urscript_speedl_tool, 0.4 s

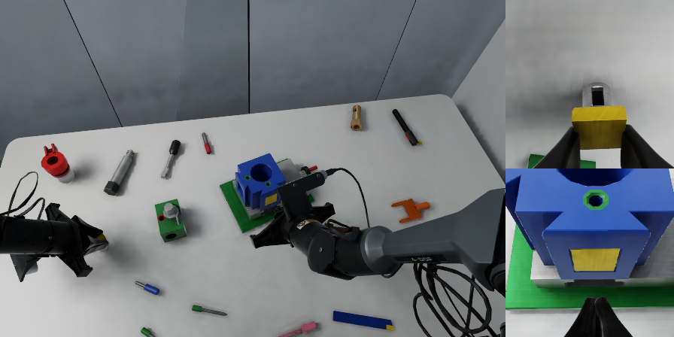R 54 642 317, -28 71 64, 91 0 41, 0. L -313 671 273, 41 86 31, -60 0 80, 26. Camera 710, 0 83 55, 100 0 0

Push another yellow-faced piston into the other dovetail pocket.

speedl(in_tool([0.000, 0.000, 0.000, 0.00, 0.00, 0.00]), a=5) # right
rq_move(255) # right
speedl(in_tool([-0.029, -0.004, -0.057, 0.00, 0.00, 0.00]), a=5) # left
rq_move(255) # left
